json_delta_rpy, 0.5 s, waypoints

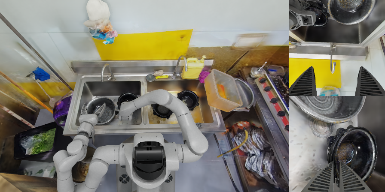R 448 152 120, 52 2 -85, 85 -7 52, 12. L 326 337 464, 93 0 -37, -1 100 -4, 119. Camera -133 26 1339, 51 -1 -86, -1 -100 1

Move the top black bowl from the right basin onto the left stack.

{"right": {"position": {"x": -21.7, "y": -0.6, "z": 65.0}, "rotation": {"roll": 0.1, "pitch": 1.4, "yaw": -0.2}, "grip": 0.49}}
